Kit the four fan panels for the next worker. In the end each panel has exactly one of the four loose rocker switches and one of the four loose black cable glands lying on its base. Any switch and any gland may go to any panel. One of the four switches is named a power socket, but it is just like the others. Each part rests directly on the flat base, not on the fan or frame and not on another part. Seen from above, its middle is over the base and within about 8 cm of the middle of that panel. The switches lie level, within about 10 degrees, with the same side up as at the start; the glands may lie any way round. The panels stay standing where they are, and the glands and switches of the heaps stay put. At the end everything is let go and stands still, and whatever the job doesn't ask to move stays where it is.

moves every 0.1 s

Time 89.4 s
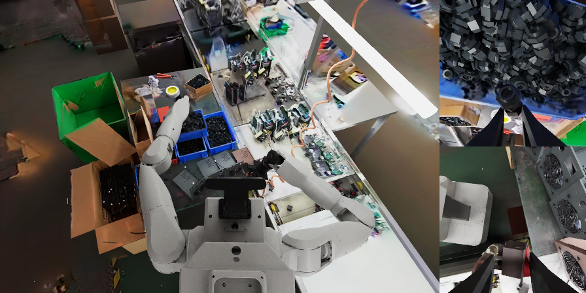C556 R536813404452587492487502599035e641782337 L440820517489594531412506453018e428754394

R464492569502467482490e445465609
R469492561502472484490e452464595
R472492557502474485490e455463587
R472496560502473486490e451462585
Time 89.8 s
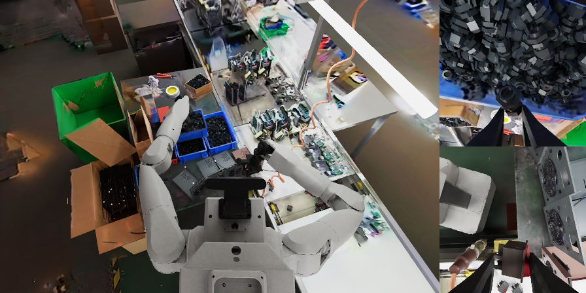C556 R530814413460591485470503595035e633779352 L440820517489594531412506453018e428754394

R472500565503471486490e446461583
R473502562503473487490e447462575 Le497495501
R473507562503473489490e445465569 Le497494501
R473510561503474491490e443469562 L499497501
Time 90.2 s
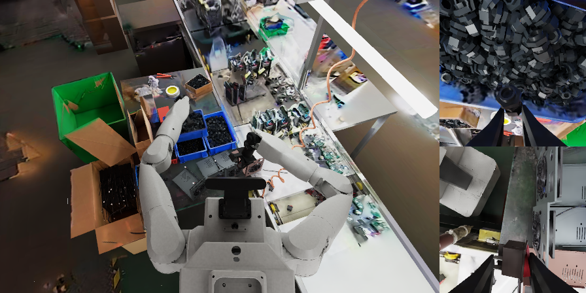C556 R524817426473594478450506586035e622772369 L440821517490594531412506453018e428753395

R475512557503477493490e446473553 L500497501
R476515549502480495490e449480542
R478517540502484498490e455487531 L498502499
R481518530501487500490
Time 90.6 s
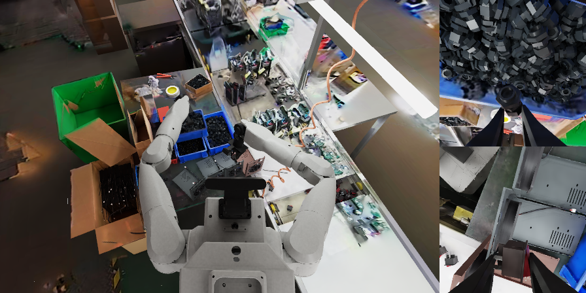C556 R516823443484596476430506571035e605765383 L439820518489594531412506453018e428752395

R485522523500489500490
R488529521499490500490
R489532518499491500490e468500512
R486532514499492501490e469501510
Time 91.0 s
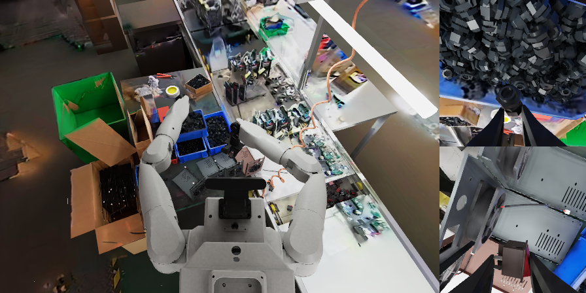C556 R513835451487595473421507561035e593766387 L440820518489594531412506453018e428752395

R489533513499493500490
R489529514500494501490
R491533509500495501490
R493537504499496501490
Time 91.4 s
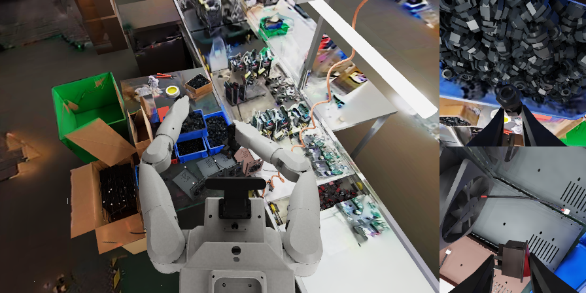C556 R511845457487595472416505555035e582769388 L440820518489594531412506453018e428752395

R494540501498496500490
R496540497
R494535496
R495527497
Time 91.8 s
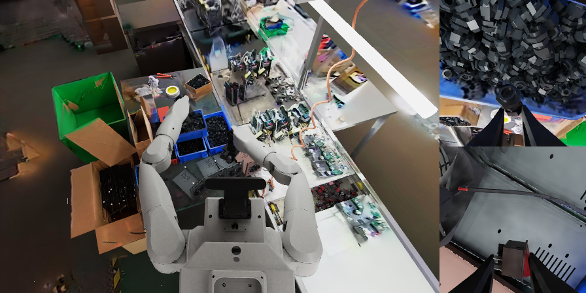C556 R511860457489595470415506552035e574774387 L440820518489594531412506453018e428752395

R497522498
R497514498
R497510498
R497507498
